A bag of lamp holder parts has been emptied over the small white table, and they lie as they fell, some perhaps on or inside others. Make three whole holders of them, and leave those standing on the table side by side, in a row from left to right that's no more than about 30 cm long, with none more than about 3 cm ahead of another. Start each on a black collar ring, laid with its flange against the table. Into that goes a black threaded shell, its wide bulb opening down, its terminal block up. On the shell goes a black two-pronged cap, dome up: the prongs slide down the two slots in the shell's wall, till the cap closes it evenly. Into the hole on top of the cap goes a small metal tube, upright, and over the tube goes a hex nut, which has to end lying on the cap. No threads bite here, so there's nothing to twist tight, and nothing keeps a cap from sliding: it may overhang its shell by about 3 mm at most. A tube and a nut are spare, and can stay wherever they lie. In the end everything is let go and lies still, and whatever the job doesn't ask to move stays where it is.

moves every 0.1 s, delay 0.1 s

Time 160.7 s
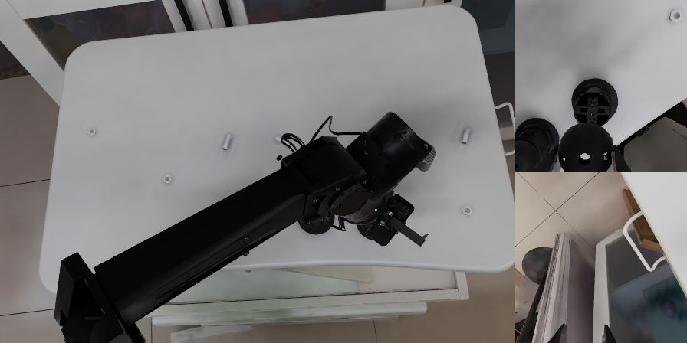C564 R582687350515597520419500558023 L514690323520595524574502433035

L504509504497500501490
L504510503497499502490
L503510502497499502490
L502510502497499502490
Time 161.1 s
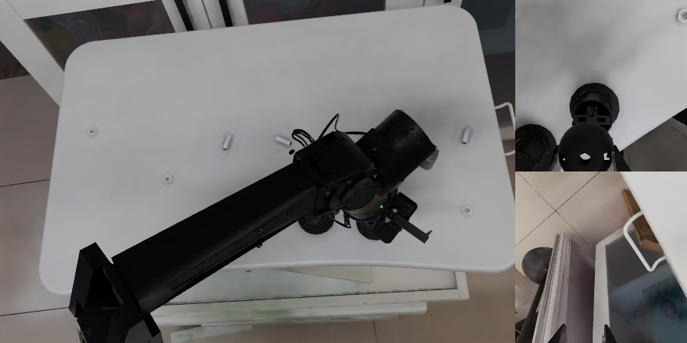C564 R582687350515597520419500558023 L515694324517596522575502434035

L502510503497500502490
L502510503496500502490
L503510502496499502490
L502508501
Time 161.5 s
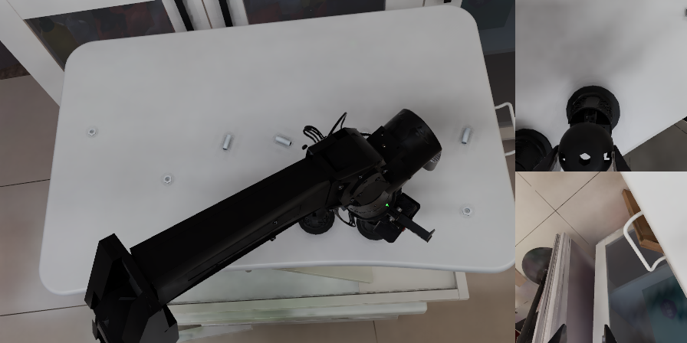C564 R582687350515597520419500558023 L515697325514597519575502434035

L501506501
L501504500
L501504500
L501505501
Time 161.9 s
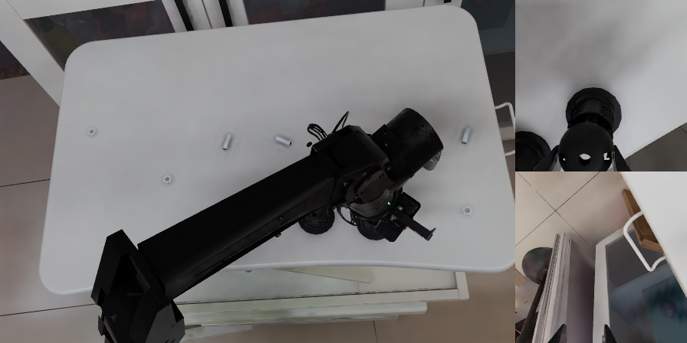C564 R582687350515597520419500558023 L515698325513597518576502435035

L502504501
L502504501
L502505501
L502505501
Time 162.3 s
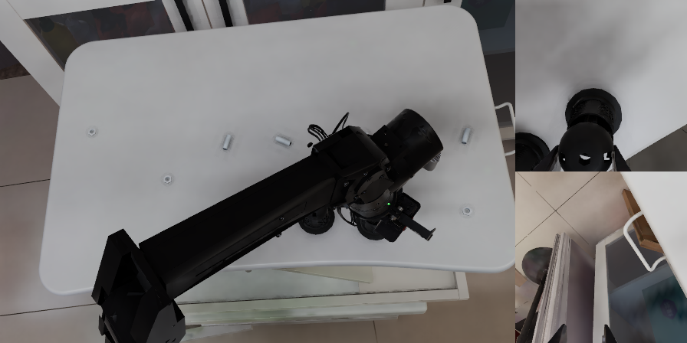C564 R582687350515597520419500558023 L516699325513597518576502435035

L502504501
L502504502500500499490
L503504502501500498490
L504503503503500496490
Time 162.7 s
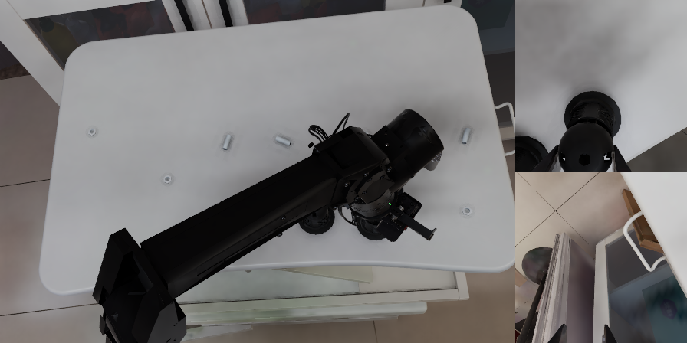C564 R582687350515597520419500558023 L516700326514597519576502435035

L504502503504500495490
L505498504507500493490
L505497504510500491490
L503499502510500491490
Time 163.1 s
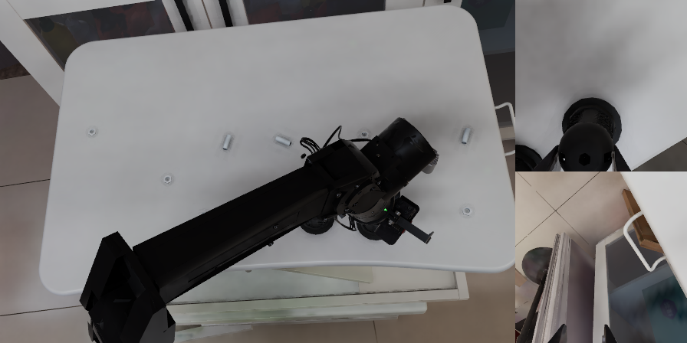C564 R582687350515597520419500558023 L516701326520595525576501435035

L502500501510500492490
L501501500506501495490
L500501500503501497490
L500500500
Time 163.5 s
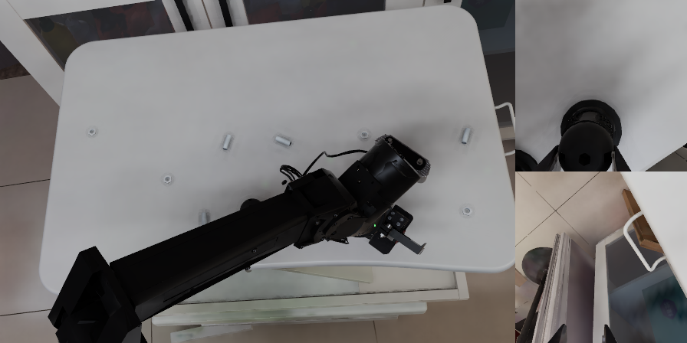C564 R582687350515597520419500558023 L516702325526591532576501435035

hold
L501498501
L501499501
L501499501
L501499501
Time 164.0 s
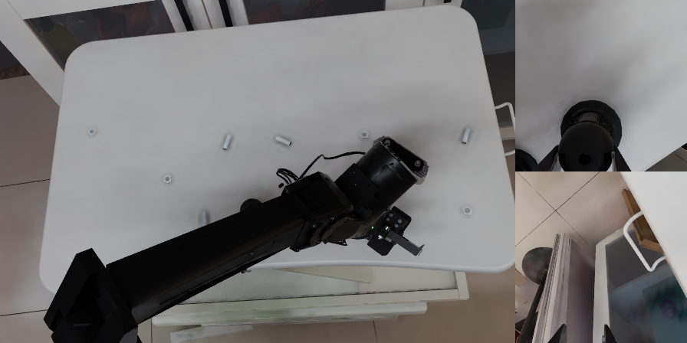C564 R582687350515597520419500558023 L515702325527591532576501435035

hold
R497501501 L500500500500500500514
R494501501500498500500 L499500499500500500514
R488503502 L498495498499500501512
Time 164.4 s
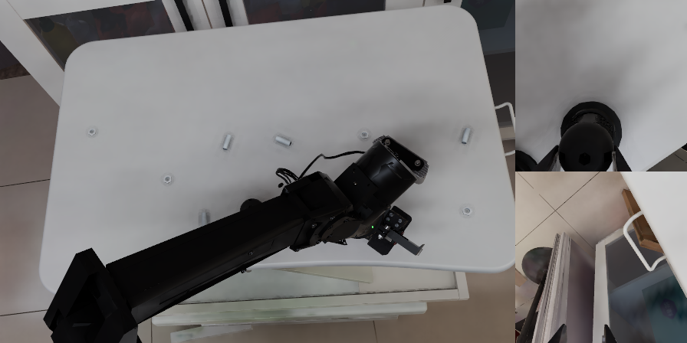C564 R581687350514597520418500558023 L515702325527591532576500435046

R482506503500497500500 L497491497
R477509504500497500500 L494486500497496501500
R476511505500498500500 L493483504495492500500
R477511505500498500500 L489490509493486499500
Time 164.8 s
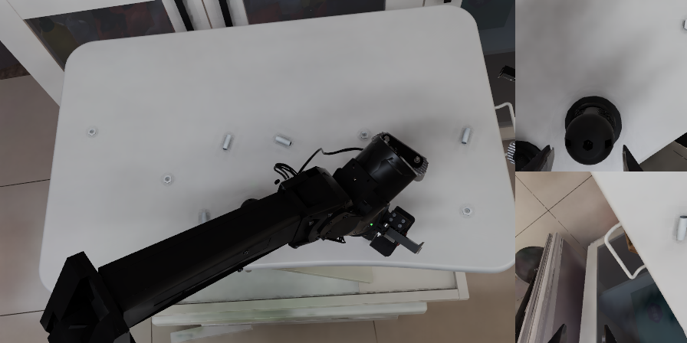C564 R573688351513597521415499553023 L515697325526591531578499437047

R478511505500498500500 L484499513491482498500
R480511505501498499500 L482507514489480499500
R481511505501498499500 L483507514489480499500
R483511504500498499500 L484507514490481499500
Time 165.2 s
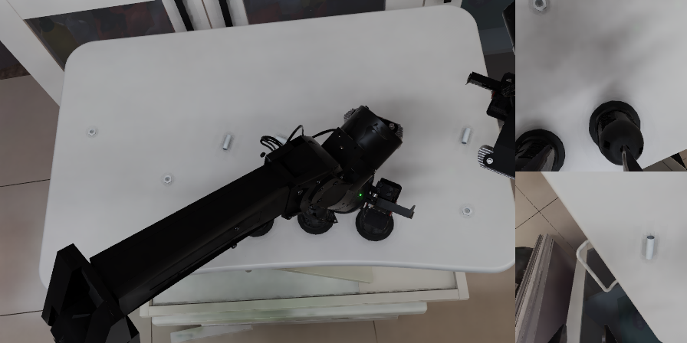C564 R565691353512597523413499549023 L509696332521594527590492458047

R485512503500498499500 L484507513490481499500
R486511504500497500500 L484507513489481499496
R486510504500497500500 L484507513489481499500
R487512504500497500500 L484507513489481499493
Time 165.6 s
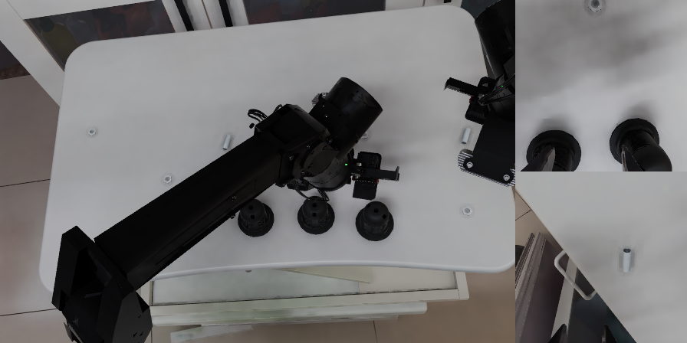C564 R559694354511597523411499546023 L503698338518596521597486481044

R487511503500497500500 L483507513489480499495
R489511503500497500500 L483507512489480499493
R490512503499497499500 L484507512489481499495
R491512503500497499500 L484507512489481499494
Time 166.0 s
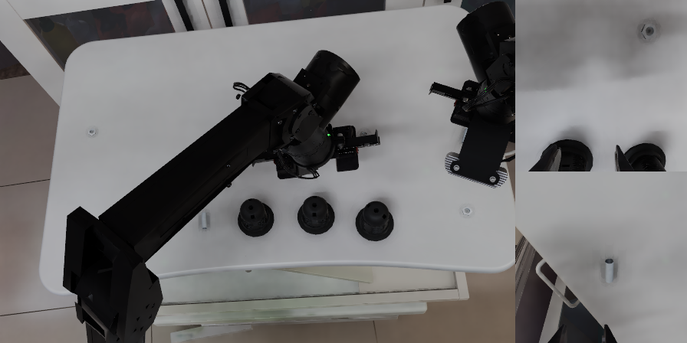C564 R555697355510597523409499543023 L498699344515598514598483507036

R492511503500496499500 L484507512489481499500
R493510503500496500500 L483507511489480500493
R494512502500496500500 L483507511489480500495
R495512501500496499500 L484508511488481499493
